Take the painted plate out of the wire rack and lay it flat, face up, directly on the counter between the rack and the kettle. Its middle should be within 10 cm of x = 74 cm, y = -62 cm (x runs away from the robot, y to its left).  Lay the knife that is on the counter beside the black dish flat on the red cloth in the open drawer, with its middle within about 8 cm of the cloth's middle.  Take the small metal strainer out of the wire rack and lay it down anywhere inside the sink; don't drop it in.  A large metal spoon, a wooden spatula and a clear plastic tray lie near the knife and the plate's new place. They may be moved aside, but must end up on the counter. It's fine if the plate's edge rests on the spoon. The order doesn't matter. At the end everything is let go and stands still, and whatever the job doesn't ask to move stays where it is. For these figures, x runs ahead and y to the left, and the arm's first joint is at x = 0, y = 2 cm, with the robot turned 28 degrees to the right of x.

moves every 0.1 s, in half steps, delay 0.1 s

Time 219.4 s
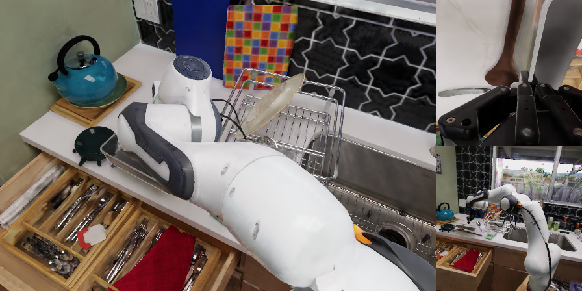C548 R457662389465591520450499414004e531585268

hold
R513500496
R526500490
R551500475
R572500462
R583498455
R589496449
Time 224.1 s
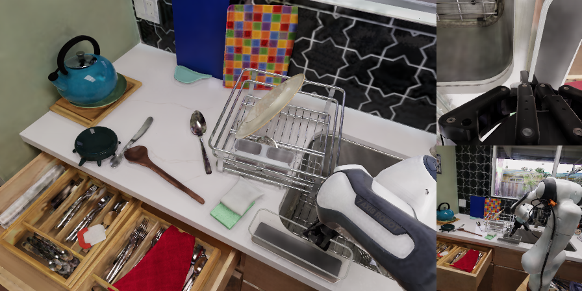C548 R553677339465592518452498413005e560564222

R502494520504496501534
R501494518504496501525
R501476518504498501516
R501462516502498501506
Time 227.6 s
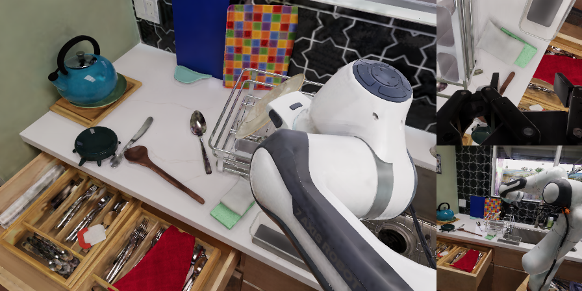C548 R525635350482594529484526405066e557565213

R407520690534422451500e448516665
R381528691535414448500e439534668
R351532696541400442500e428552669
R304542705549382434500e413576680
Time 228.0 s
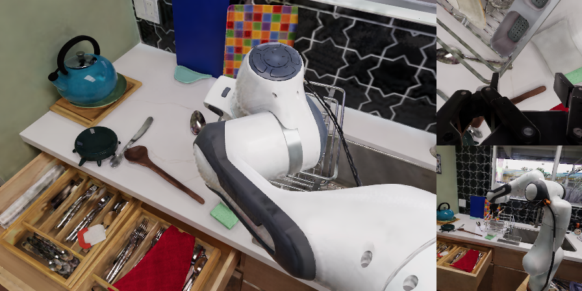C548 R509639381496590544542541419066e548568240

R337538654535410450500e428566640
R312556642535408450500e419584638
R294564629541402446500e415600631
R263574617545390441500e406618627
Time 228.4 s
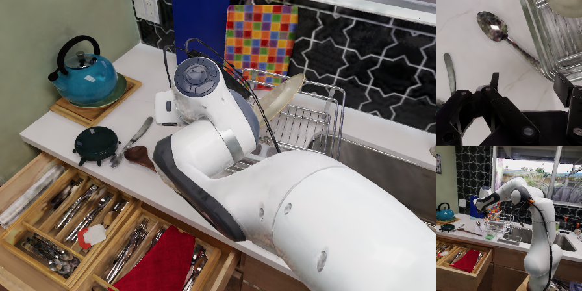C548 R483647401495582558584534458066e537577259

R313562582534418459500e426596597
R312572563532422461500e427604586
R323566550533424463500e432604574
R321564536535424463500e436606565
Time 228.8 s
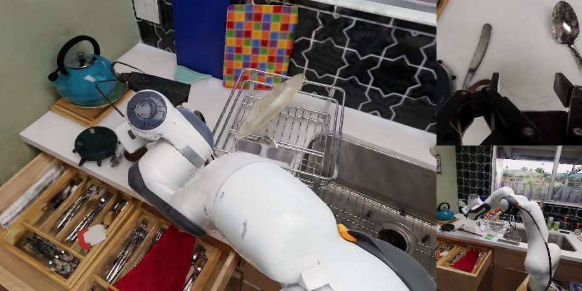C548 R458658409488575565598519496066e528589270

R337562520531434470500e442598552
R375546514523450479500e455578538
R422522512516468489500e472552525
R455500511511480495500
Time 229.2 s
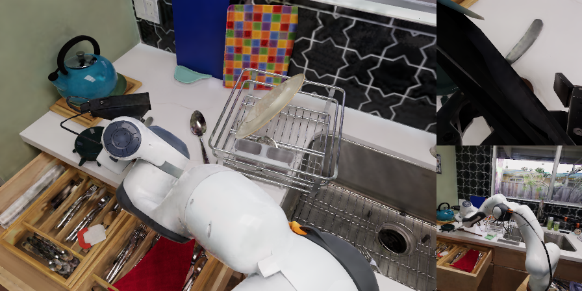C548 R439668411480570569597502526066e521600277

R471488508508486500500
R476488505506490500500
R478492502504490501500
R479498500504492501500
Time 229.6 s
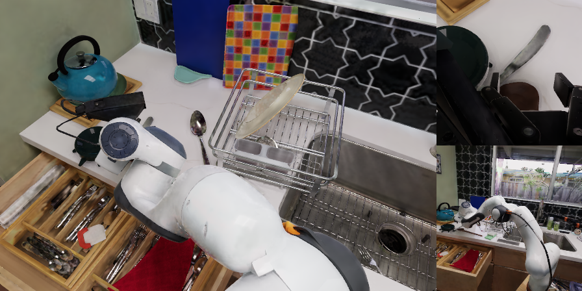C548 R436667412479568570596500529066e520602278

R480500497502492501500
R487502498
R491502496
R496500499
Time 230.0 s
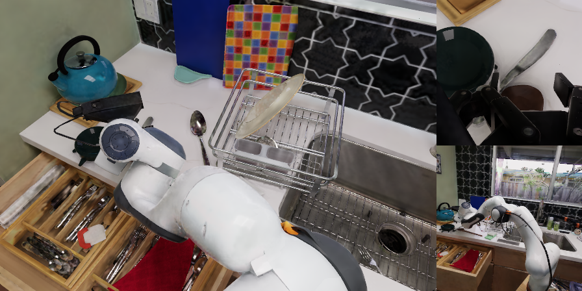C548 R434667412476567570595499533066e520603279

hold
hold
hold
hold
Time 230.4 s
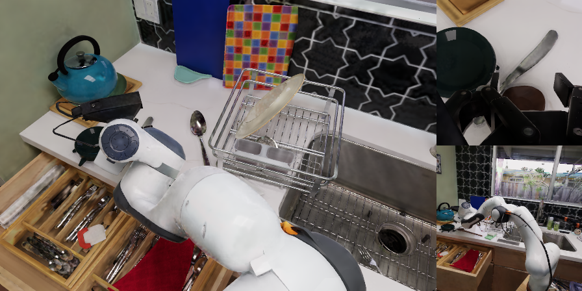C548 R434667412476567570594499533066e520603279

hold
R498510509500504500473
R494520521500504500473
R487540541500508500477
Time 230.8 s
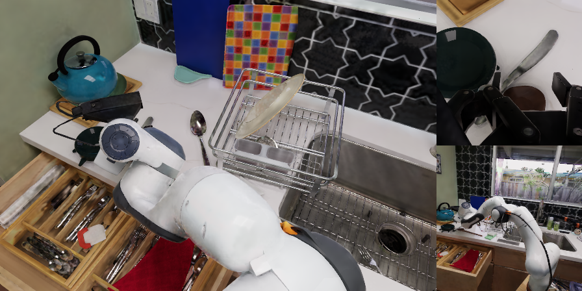C548 R434668413476567570594500533057e519605279

R481556558500512500486
R479560562499512498500
R476564561501510498500
R476566559501508498500
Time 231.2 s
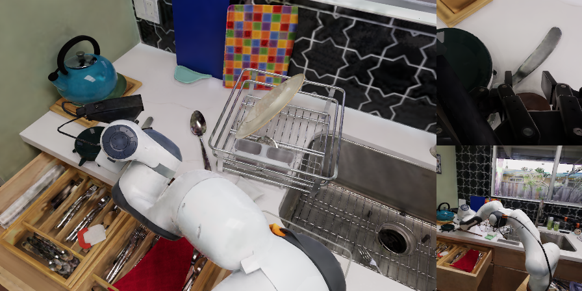C548 R432675418478568570596501529039e517614283

R480560545504506499500
R483554534504504499500
R488542522
R492532515
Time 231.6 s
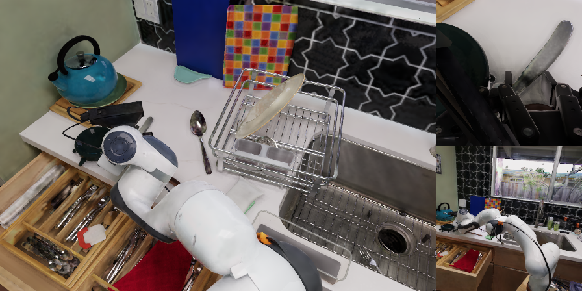C548 R430685424479568571596501527039e514628287

R494518508
R497512503
R498512499
R497512497
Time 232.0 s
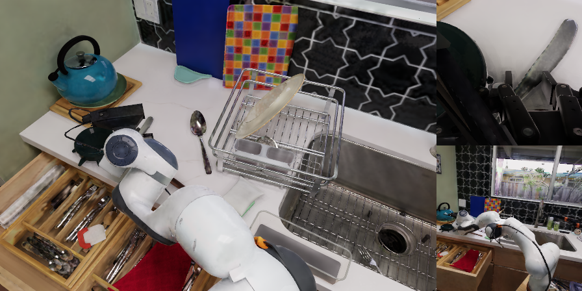C548 R430687426479566572596502527039e513634288

R499512496499504496461
R499512496499504496461
R499514496499502496464
R499514496499502496474
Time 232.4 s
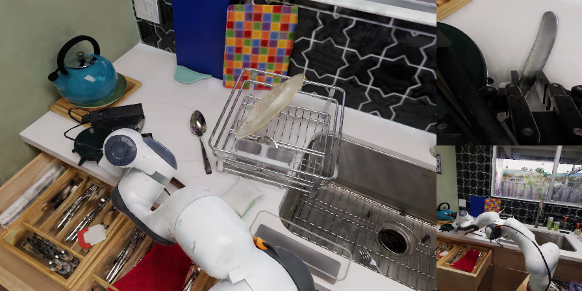C548 R429687426480566572596500527018e513634288

R501514496498502499482
R501514496498502499482
R503514497498502501483
R503514497
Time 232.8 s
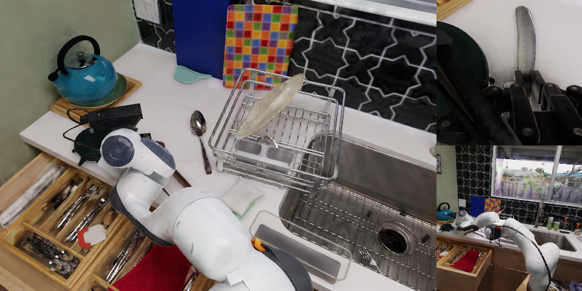C548 R429687426480566572596500527017e513635287

R503514497
R503514497
R503514497
R503506495
R503496495
R505474488
R506452484
R512426463
R517400445
R527386428
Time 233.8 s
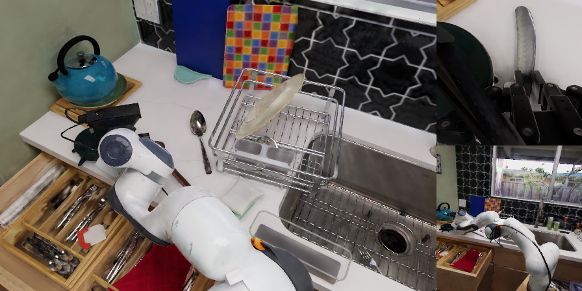C548 R428685424480567572596500527017e512631286

R535384413
R540406415
R540428424
R538454443
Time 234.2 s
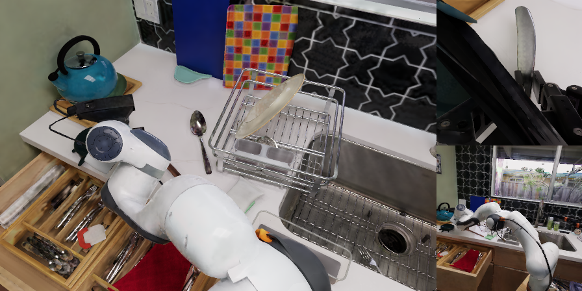C548 R429671416481567572597500526017e514614281

R529470458
R523478470
R517478478
R513474482
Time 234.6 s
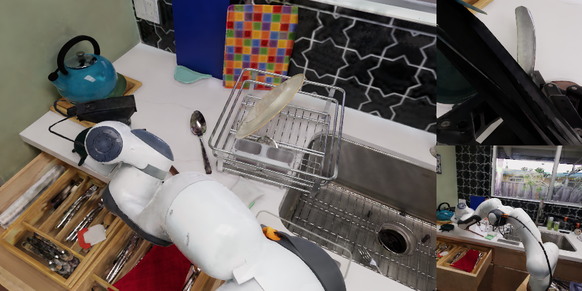C548 R431671413482569571597499525017e515607278

R512470484
R513474486
R513486486
R509502489
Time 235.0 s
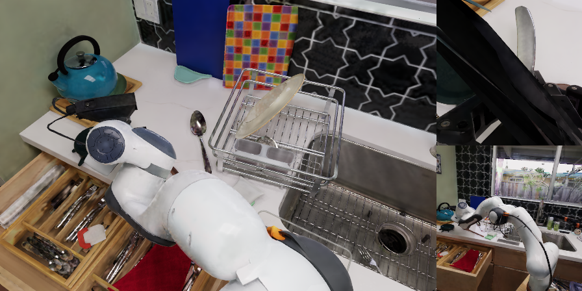C548 R432666412481566572597500526017e516605277

R506514492
R503516497
R501512502
R499504504
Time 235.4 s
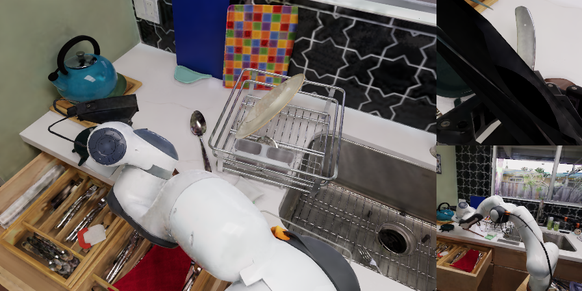C548 R433667410481567572597500526017e517602276

R498498507
R495496506
R495496506
R493496506
R495498506
R495498506
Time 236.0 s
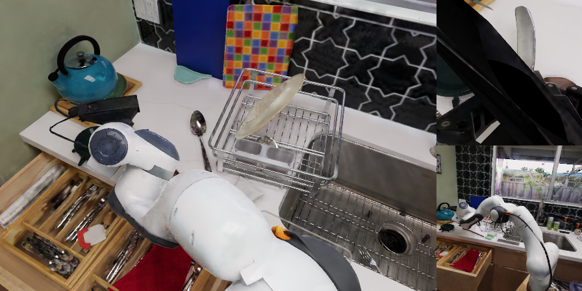C548 R434667410481567572597500526017e517602276

R495500504
R495500504
R495502504
R497504503
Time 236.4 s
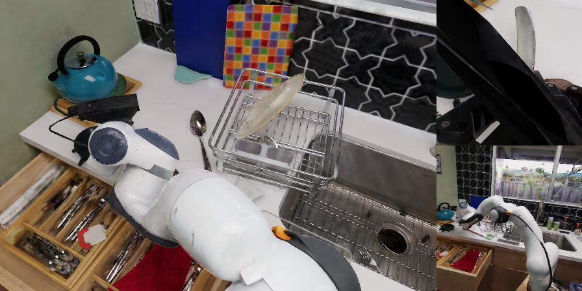C548 R433666410480567572597500526017e517602276

R496506501
R498504501
hold
hold
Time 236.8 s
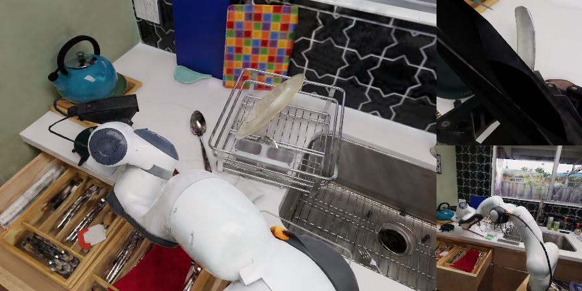C548 R433667411480567572597500526017e517603277

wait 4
R508502485
R512502469499502498490
R520504440499504498490
R531504412498506499490
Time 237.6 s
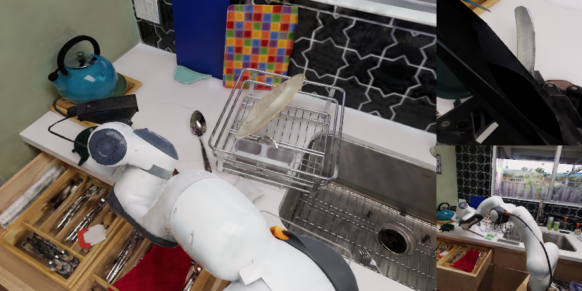C548 R433667410481567572597500526017e517602276

R538502393498508501490
R547498382499508502490
R556496377499510502490
R561498374497510503490
